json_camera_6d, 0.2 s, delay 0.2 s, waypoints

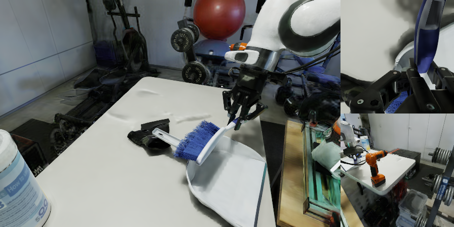R 191 33 573, -25 92 30, 65 39 -65, 21. Camera 437, 4 -83 -55
{"arm": {"position": [0.191, 0.033, 0.573], "rotation": [0.720, -0.033, 0.693, 0.647, 0.392, -0.654], "gripper": 0.021}}

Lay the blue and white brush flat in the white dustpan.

{"arm": {"position": [0.219, 0.038, 0.553], "rotation": [0.789, 0.036, 0.613, 0.521, 0.489, -0.699], "gripper": 0.000}}
